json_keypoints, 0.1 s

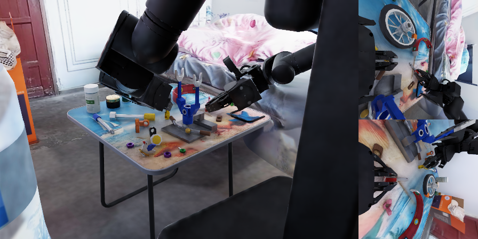R 412 -171 19, 56 62 -55, 74 -67 0, 16. L 466 -7 53, 10 -81 -58, -99 -12 0, 12. Camera -349 657 461, 69 -61 -40, -66 -75 0
{"right": {"points": [344.4, -245.2, 84.7, 398.6, -158.9, 18.8, 425.4, -183.4, 18.8]}, "left": {"points": [453.9, 90.0, 123.0, 449.8, -8.8, 53.2, 481.3, -5.0, 53.2]}}

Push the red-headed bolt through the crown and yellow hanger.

{"right": {"points": [345.0, -245.1, 96.4, 404.8, -164.2, 30.2, 419.6, -177.6, 30.2]}, "left": {"points": [454.0, 90.1, 131.8, 455.9, -7.9, 61.9, 475.8, -5.5, 62.0]}}
